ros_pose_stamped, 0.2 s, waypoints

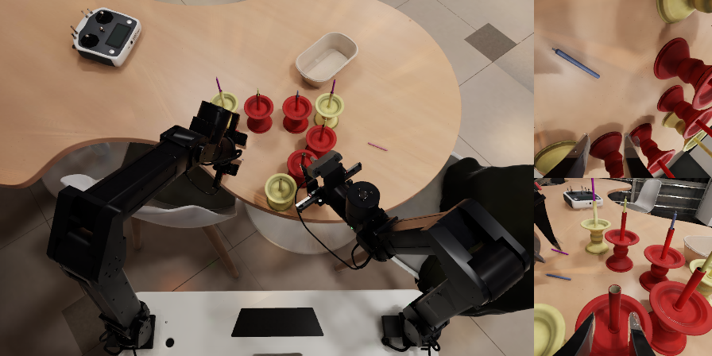R 346 -81 104, 81 53 -24, 56 -83 3, 26. L 390 79 85, 36 -36 -86, 83 -30 47, 27. Camera -43 12 902, 41 1 -91, -1 -100 -1
right_pose: {position: {x: 0.3458, y: -0.0806, z: 0.1041}, orientation: {x: -0.751, y: -0.240, z: -0.592, w: 0.166}}
right_gripper: {position: 0.0265}
left_pose: {position: {x: 0.3896, y: 0.0791, z: 0.0847}, orientation: {x: 0.804, y: 0.534, z: 0.050, w: 0.258}}
left_gripper: {position: 0.0269}

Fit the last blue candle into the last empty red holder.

right_pose: {position: {x: 0.3458, y: -0.0819, z: 0.1038}, orientation: {x: -0.754, y: -0.236, z: -0.590, w: 0.166}}
right_gripper: {position: 0.0281}
left_pose: {position: {x: 0.3906, y: 0.1013, z: 0.0665}, orientation: {x: 0.720, y: 0.662, z: -0.010, w: 0.209}}
left_gripper: {position: 0.0275}
